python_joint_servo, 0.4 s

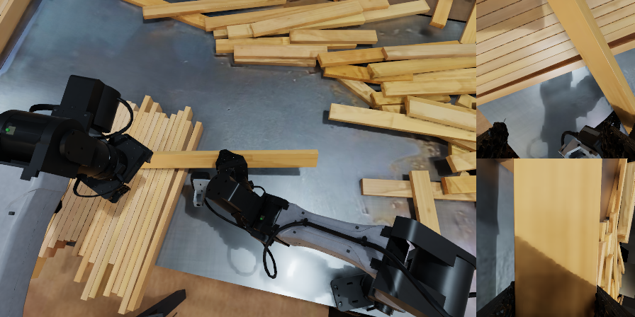R joints 52 106 58 9 34 -58, 366 -7 96, 84 14 -52, 53 -4 85, 46. L joints -21 104 111 -89 3 -66, 328 178 226, 11 -10 -99, 69 -70 14, 66. Camera 141 6 750, 32 -7 -94, -18 -98 1
right.servo_j([0.899, 1.854, 1.007, 0.163, 0.596, -1.006])
right.gripper.move(0.046)
left.servo_j([-0.367, 1.817, 1.931, -1.548, 0.055, -1.154])
left.gripper.move(0.066)

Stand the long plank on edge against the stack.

right.servo_j([1.059, 1.910, 0.846, 0.732, 0.955, -1.294])
right.gripper.move(0.001)
left.servo_j([-0.433, 1.988, 2.070, -1.585, 0.188, -1.504])
